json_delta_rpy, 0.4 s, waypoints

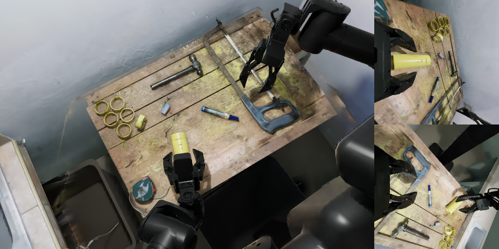R 369 -119 118, -25 41 -87, 82 57 3, 47. L 329 184 50, 65 -32 -69, -43 -90 1, 69. Camera 189 254 966, 22 -14 -96, -55 -84 0

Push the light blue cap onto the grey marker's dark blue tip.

{"right": {"position": {"x": 3.5, "y": 43.8, "z": -15.3}, "rotation": {"roll": -7.2, "pitch": -5.6, "yaw": 27.1}}, "left": {"position": {"x": 94.0, "y": -0.8, "z": 29.9}, "rotation": {"roll": 6.6, "pitch": 7.9, "yaw": -21.4}, "grip": 0.49}}
